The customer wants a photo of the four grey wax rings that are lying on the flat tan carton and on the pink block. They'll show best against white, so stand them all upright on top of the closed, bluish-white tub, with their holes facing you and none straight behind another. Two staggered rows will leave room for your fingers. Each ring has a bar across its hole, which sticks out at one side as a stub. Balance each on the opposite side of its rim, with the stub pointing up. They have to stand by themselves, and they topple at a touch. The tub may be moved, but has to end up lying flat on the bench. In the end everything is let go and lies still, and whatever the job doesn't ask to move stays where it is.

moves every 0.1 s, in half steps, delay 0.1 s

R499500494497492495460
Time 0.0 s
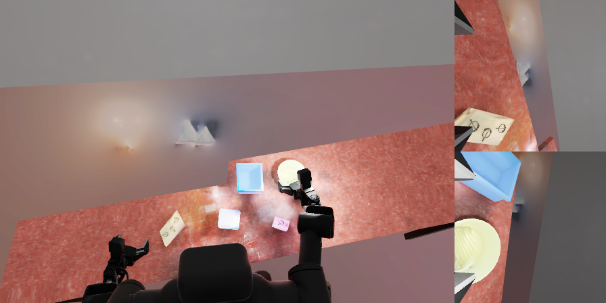C565 R568800363474557578595499532107e565767238 L407804301514559580598501482107e421742180

R498502485494484490460
R498502478491476482460
R496504474489472479460e582472496
R497504472489470479468e585468497
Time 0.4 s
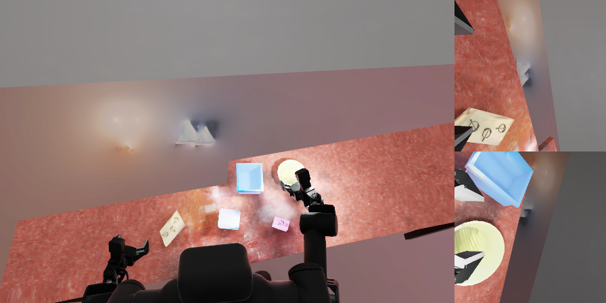C565 R567801361470562573591494542065e571765238 L407804301514559580598501482107e421742180

R498506466488470477480
R494510459487470480493
R491510456489468479500
R493512448488468477500
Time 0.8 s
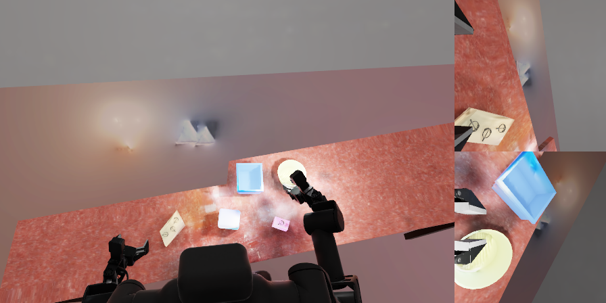C565 R567802353465573559576485563034e587758237 L407804301514559580598501482107e421742180

R490514443487468480500
R490518438487470480500
R492520434488470477500
R490522431489468479500
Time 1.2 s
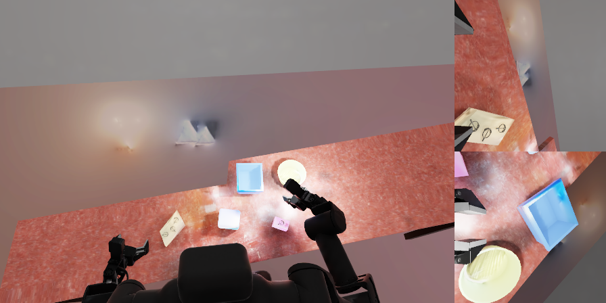C565 R565804342467583544557480580034e598751235 L407804301514559580598501482107e421742180

R490526431487468480500
R492530434486470478500
R491530440487468480500
R490530445487468480500
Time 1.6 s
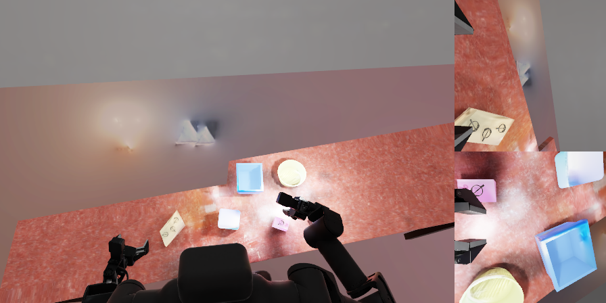C565 R564809329472591530535480592034e605743234 L407804301514559580598501482107e421742180

R493530450487470480500
R492528460487468480500
R494526468487468480500
R498516485493482488500
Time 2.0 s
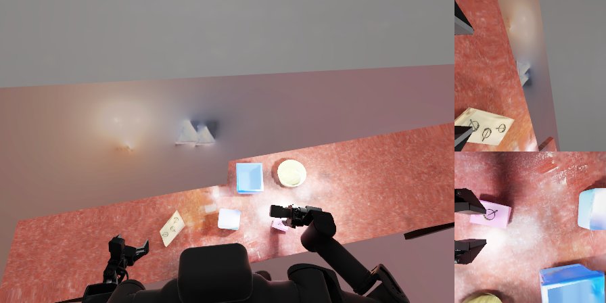C565 R563815319481597516510486598034e610738239 L407804301514559580598501482107e421742180

R498516489494482487500
R502520487492476484500
R499516491493482488500
R502512496494484490500
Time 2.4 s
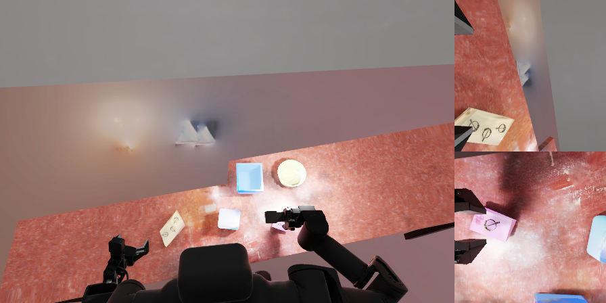C565 R562819316489599509495491599034e611737244 L407804301514559580598501482107e421742180

R501512497493482488500
R502514496493482485500
R499514498495484489500
R496516498495486491500
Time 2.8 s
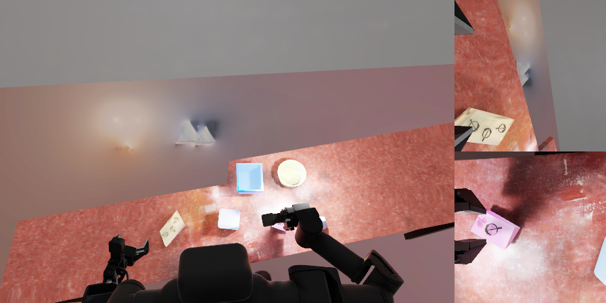C565 R563821316497600503482497598034e610738248 L407804301514559580598501482107e421742180

R500514500495488491500
R498508501498494497500
hold
hold
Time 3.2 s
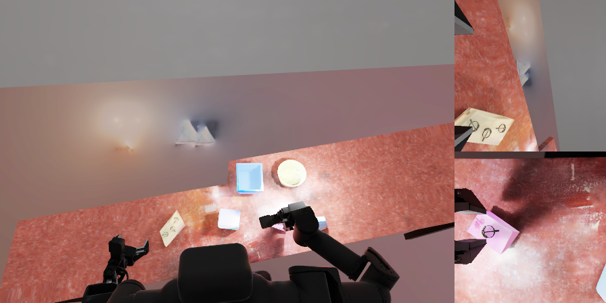C565 R563823315502600500475500597034e609739251 L407804301514559580598501482107e421742180

hold
R494504501500496500500
R489508502500492500500
R492508503
R494508501500494500500
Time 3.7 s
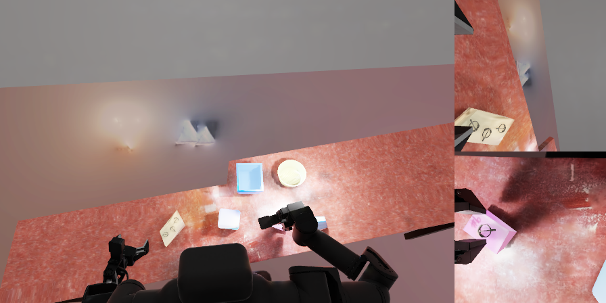C565 R562824315501600500472500596034e608740251 L407804301514559580598501482107e421742180

R492508503500492500500
R492506503
R493508504500494500500
R490510504500492500500
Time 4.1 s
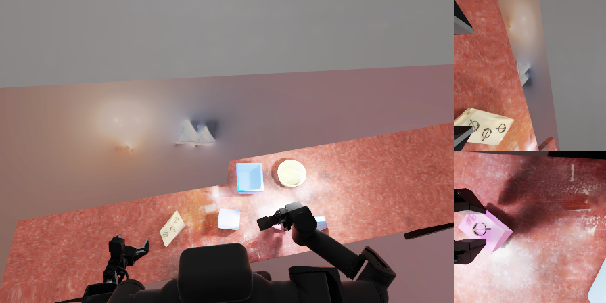C565 R561826316501600500469500595034e608740252 L407804301514559580598501482107e421742180

R495506503
R497506502
R498508501
R498508501
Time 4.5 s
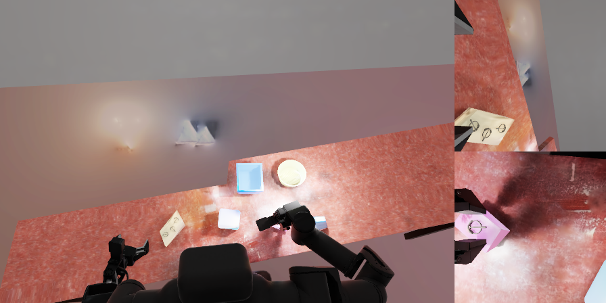C565 R559828316501600500466500594034e607741252 L407804301514559580598501482107e421742180

R500508500
R500508500
R500510500
R498510501
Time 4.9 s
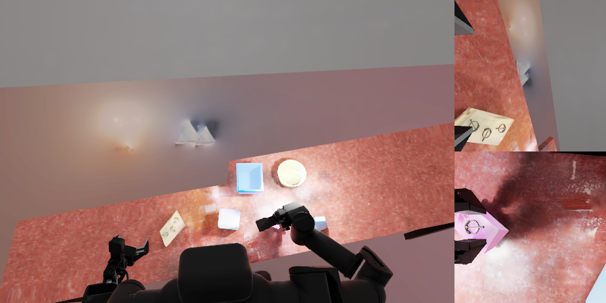C565 R559829316501600500466500594034e606742252 L407804301514559580598501482107e421742180

R498508501
R498508501
R500500500
R500500500
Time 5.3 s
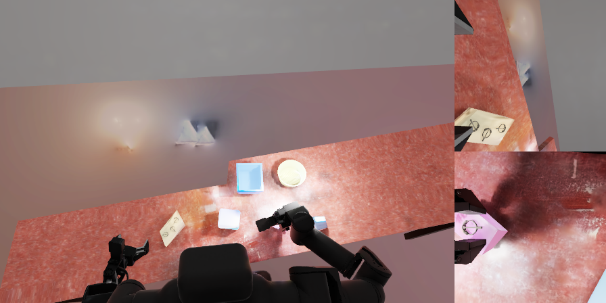C565 R559830316501600500466500594034e606742252 L407804301514559580598501482107e421742180

R500500500
R502498499
R502496499
R501496497
R502496499
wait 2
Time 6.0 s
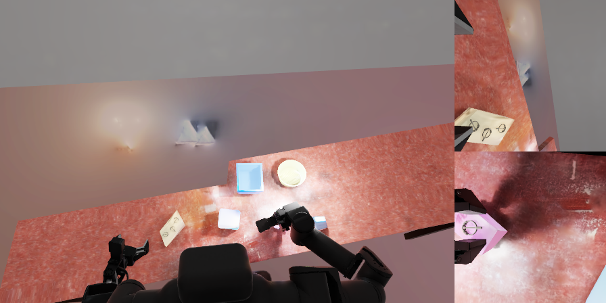C565 R559830316501600501465500594034e606742252 L407804301514559580598501482107e421742180

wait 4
R502500499500500500495
R502500499500500500495
R500500500500500500494
R498500501500500500494
R498500501500500500494
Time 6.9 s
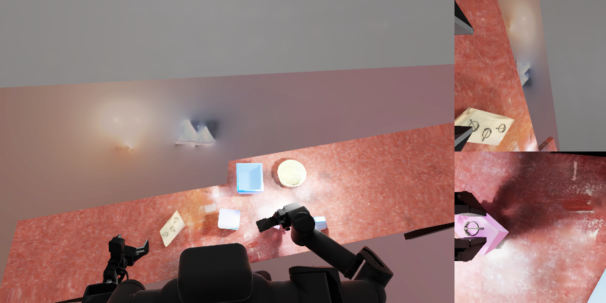C565 R560829316501600500466500594027e607742252 L407804301514559580598501482107e421742180

R498500501500500500494
R498500501500500500494
R498500501500500500494
R498500501500500500494
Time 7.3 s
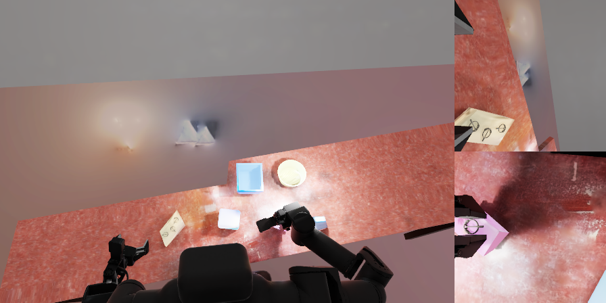C565 R560829316501600500466500594022e607742252 L407804301514559580598501482107e421742180

R498500501500500500495
R500500500500500500495
R498490501506506506507
R498480501512510511500
R499474498519514516500
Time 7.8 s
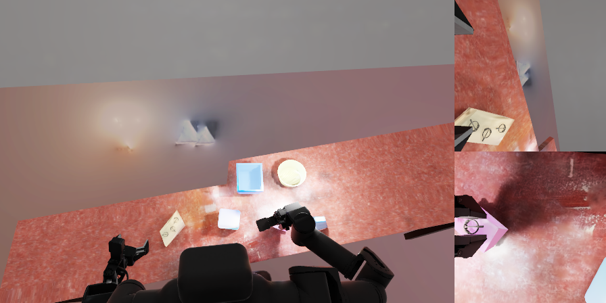C565 R559828316498600503468496595021e607741251 L407804301514559580598501482107e421742180

R498474497524518520500
R493476493523518521500
R493476493521518522500
R490474495521518522500
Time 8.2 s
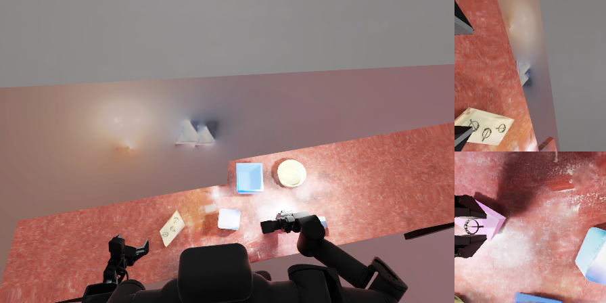C565 R557822317484596522483476595021e612736242 L407804301514559580598501482107e421742180

R488474496523518521500
R479474497522518524500
R475474494520518525500
R469474496520518525500
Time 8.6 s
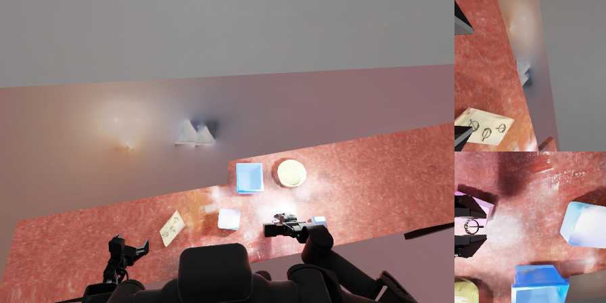C565 R553817318473587541502458591021e613733232 L407804301514559580598501482107e421742180

R462476495521516527500
R456478497521516527500
R454480498519518526500
R446482500518518529500
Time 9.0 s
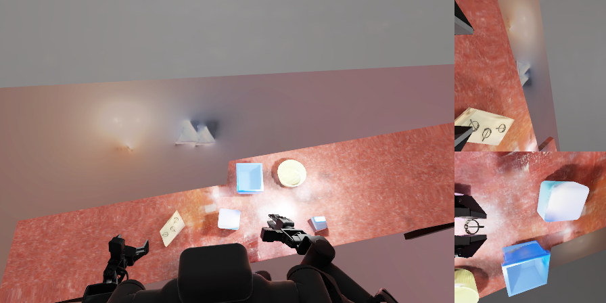C565 R545811318464573558522446581021e609735222 L407804301514559580598501482107e421742180

R443484500519516531500
R442494498516518530500
R443498500515518528500
R441498504516518530500
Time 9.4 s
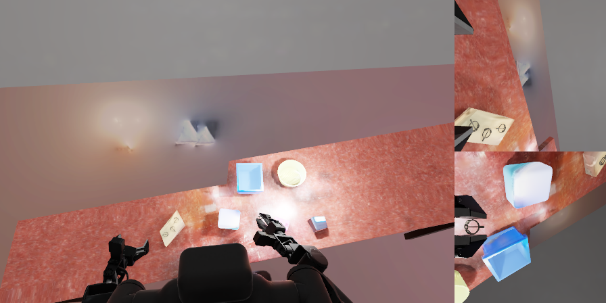C565 R533808319458555572544442569021e600742214 L407804301514559580598501482107e421742180

R443500507514518531500
R445506506513518532500
R449506508513518532500
R455510507512518530500
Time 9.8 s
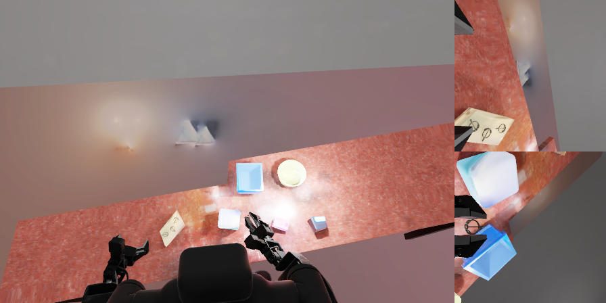C565 R522807321458536583565448555021e588749210 L407804301514559580598501482107e421742180

R459512509512520530500
R466514509507520531500
R470516509507520531500
R477514509507522531500
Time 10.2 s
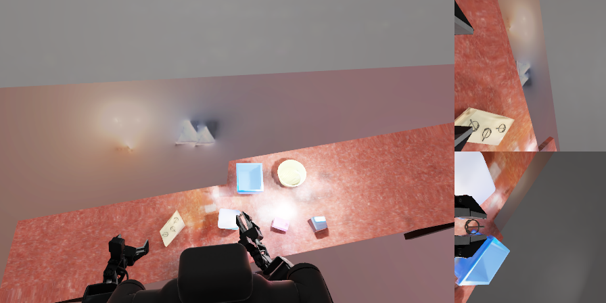C565 R514809323464520591582461541021e576756211 L407804301514559580598501482107e421742180

R479518508506522532500
R485516509505524530500
R489516509504522526500e471522537
R491510505503514517500e499514536
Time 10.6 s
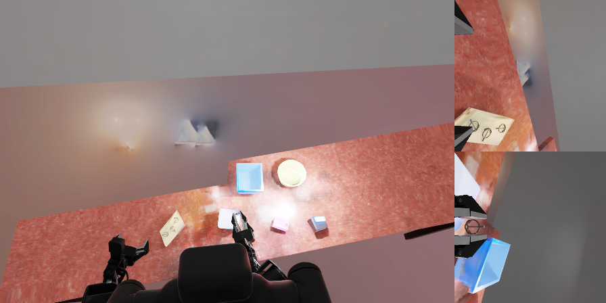C565 R510812325478509597595479524021e564761215 L407804301514559580598501482107e421742180

R493508507502512515500
R497510507504518521500
R495510503503514517500
R496512505501512513500e492512536
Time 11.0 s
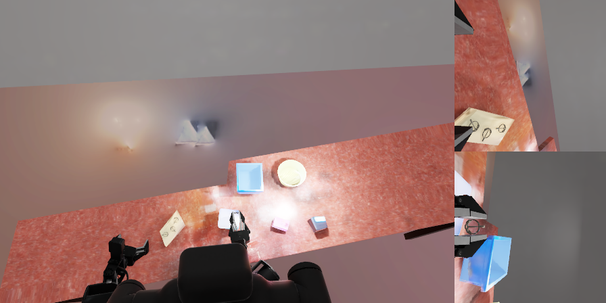C565 R509813326487504599599492513021e560764221 L407804301514559580598501482107e421742180

R503512508501516516500e494512544
R494506506503506508500
R497502502
hold
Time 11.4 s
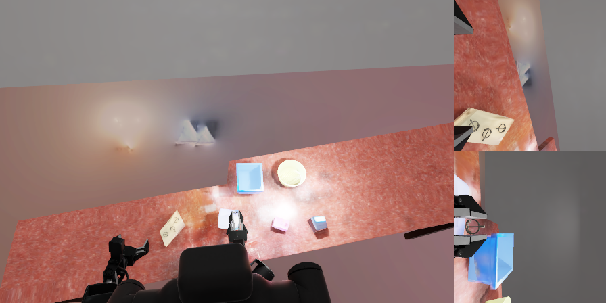C565 R509815327495503600600500505021e558766226 L407804301514559580598501482107e421742180

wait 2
R503502498
R505504497
R507506496
R507506496e523500519
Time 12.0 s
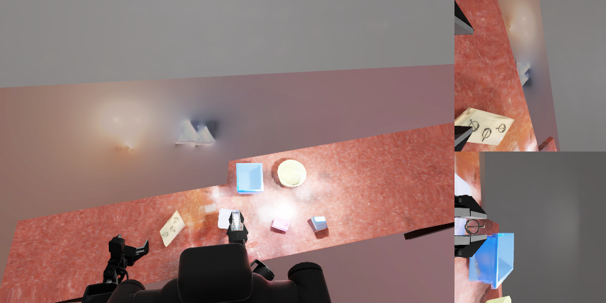C565 R509816326495503600600500505021e558766227 L407804301514559580598501482107e421742180

R505506497e525502525
R497504499
R497504499
R502506499
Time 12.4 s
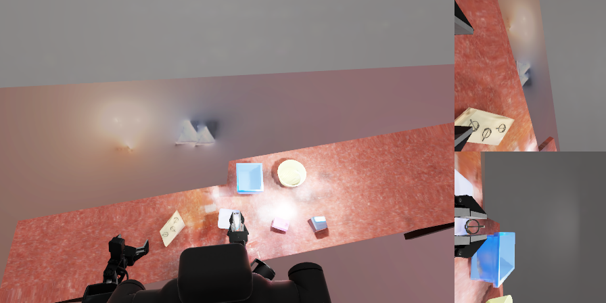C565 R510817326495503600600500505021e560767230 L407804301514559580598501482107e421742180

R500504500e511502517
R500506500e513502520
R498504501
R500506500
